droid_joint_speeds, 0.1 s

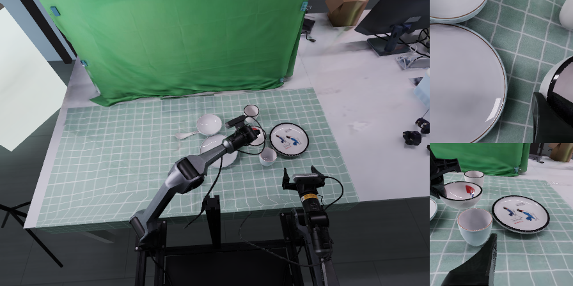R joints -2 1 -1 -12 19 3, 173 -306 142, 95 -5 -32, -2 -100 8, 99. L joints -58 134 -123 24 65 -80, 367 -114 84, 44 -6 -90, 26 -95 19, 8. Camera -194 25 1022, 51 -1 -86, -6 -100 -2

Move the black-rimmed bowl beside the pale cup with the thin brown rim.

[0.00, 0.00, 0.00, 0.00, 0.00, 0.00, 0.00, 0.00, 0.02, 0.07, 0.00, -0.09, -0.07, 1.00]
